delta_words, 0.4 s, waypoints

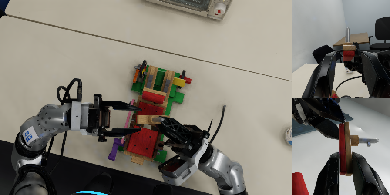R 28 530 97, -72 -53 44, 52 -84 -16, 14. L -20 512 96, 97 -25 -7, -3 17 -99, 33. Camera 808, 0 97 26, 100 0 0

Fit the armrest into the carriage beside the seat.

R right 0 tipaway 0 close 14 L right 1 tipaway 0 close 33
